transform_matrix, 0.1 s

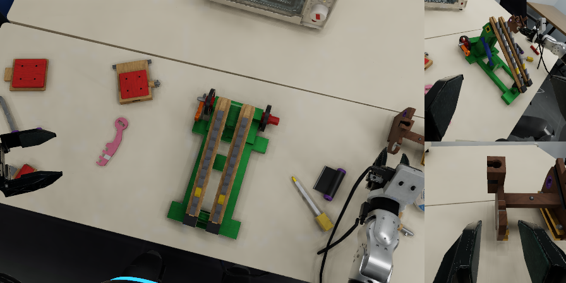R 389 -336 61, 96 -15 -24, -15 -99 -1, 32. L 223 226 218, 48 -84 -25, -71 -54 46, 81. Camera 143 -40 808, 25 6 -97, 23 -97 0
right matrix: 0.238 -0.152 0.959 0.389 -0.043 -0.988 -0.146 -0.336 0.970 -0.006 -0.242 0.061; gripper: 0.032
left matrix: 0.520 -0.708 0.477 0.223 0.042 -0.537 -0.842 0.226 0.853 0.458 -0.250 0.218; gripper: 0.081

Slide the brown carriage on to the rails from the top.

right matrix: 0.251 -0.156 0.955 0.397 -0.045 -0.988 -0.150 -0.341 0.967 -0.006 -0.255 0.049; gripper: 0.031
left matrix: 0.521 -0.708 0.477 0.223 0.041 -0.537 -0.842 0.226 0.853 0.458 -0.251 0.218; gripper: 0.082
